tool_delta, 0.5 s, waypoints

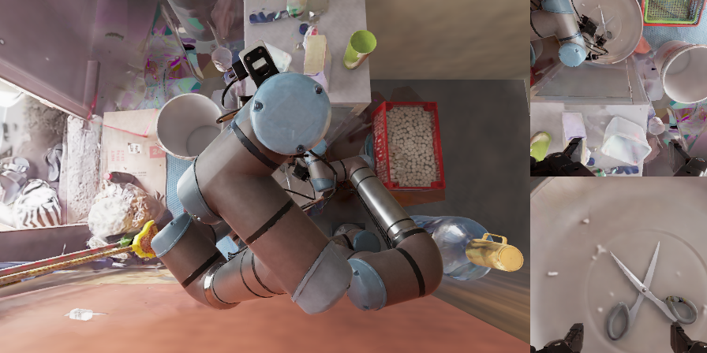R 154 1143 187, -8 99 -13, -84 0 54, 87. L 24 492 231, 0 89 46, -100 -1 1, 88. Camera 1396, 0 99 14, 100 0 0

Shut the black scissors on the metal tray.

R541530522501483479501 L500500500500500500501
